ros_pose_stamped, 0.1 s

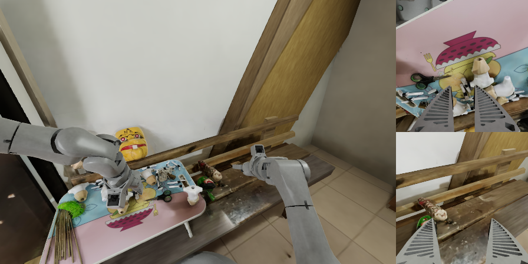R 508 -227 65, 76 0 -65, -1 -100 -1, 119. L 333 293 84, 40 10 -91, -10 99 6, 49. Base. Camera -120 23 639, 86 0 -50, 0 -100 0
right_pose: {position: {x: 0.5078, y: -0.2267, z: 0.0648}, orientation: {x: -0.909, y: 0.007, z: -0.417, w: 0.001}}
right_gripper: {position: 0.1187}
left_pose: {position: {x: 0.3332, y: 0.2932, z: 0.0841}, orientation: {x: -0.042, y: 0.976, z: 0.040, w: 0.208}}
left_gripper: {position: 0.0495}
base: {forward: 0.0000, left: 0.0000, turn_left: 0.000}

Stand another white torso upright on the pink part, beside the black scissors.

right_pose: {position: {x: 0.5078, y: -0.2267, z: 0.0650}, orientation: {x: -0.909, y: 0.007, z: -0.416, w: 0.001}}
left_pose: {position: {x: 0.3427, y: 0.3220, z: 0.0897}, orientation: {x: -0.054, y: 0.986, z: 0.066, w: 0.140}}
left_gripper: {position: 0.0513}
